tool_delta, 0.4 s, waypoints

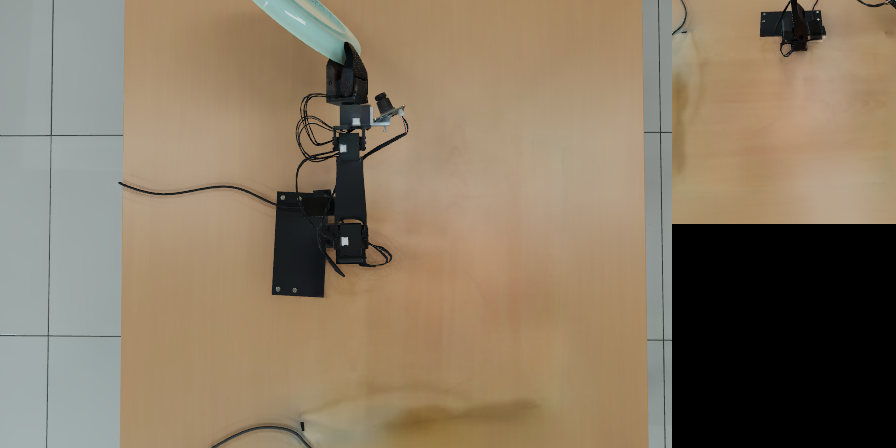R 4 533 203, -1 -8 100, 87 -49 -4, 5. Camera 706, -3 100 2, 100 3 0

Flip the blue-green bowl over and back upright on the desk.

R514506497501500593495
